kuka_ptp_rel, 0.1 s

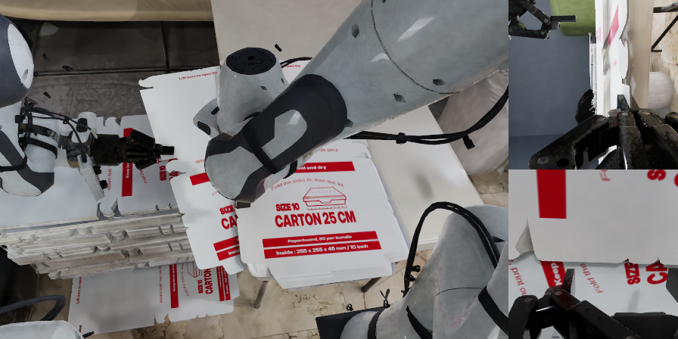R joints 62 1 -29 -155 1 157 -60, 345 -53 80, 0 1 -100, -100 0 0, 88. L joints 6 54 4 -109 -78 85 71, 491 87 34, -10 -99 -4, 0 4 -100, 3. Camera -42 35 747, 53 -17 -83, -17 -98 9

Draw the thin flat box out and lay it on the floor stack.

R: PTP_REL {A1 0.25, A2 0.71, A3 0.48, A4 0.34, A5 0.69, A6 0.01, A7 0.20}
L: GRIP(0.5)
